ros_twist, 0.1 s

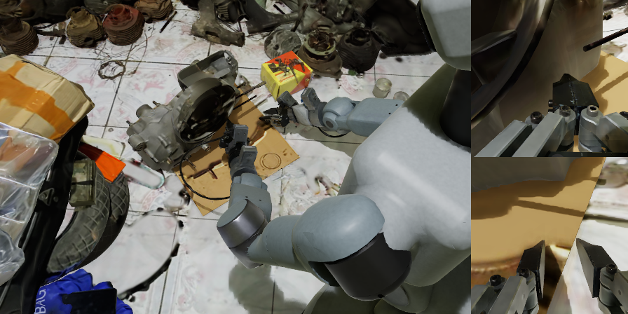R 566 -256 17, 79 23 -57, 24 -97 -5, 30. L 595 -116 96, 82 -53 -22, -57 -78 -25, 0. Camera -45 481 1321, 37 -36 -86, -70 -71 0

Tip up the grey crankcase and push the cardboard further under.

right_twist: {linear: {x: 0.000, y: 0.000, z: 0.000}, angular: {x: 0.00, y: 0.00, z: 0.00}}
right_gripper: {position: 0.030}
left_twist: {linear: {x: -0.011, y: 0.011, z: -0.017}, angular: {x: 0.05, y: 0.06, z: -0.02}}
left_gripper: {position: 0.000}
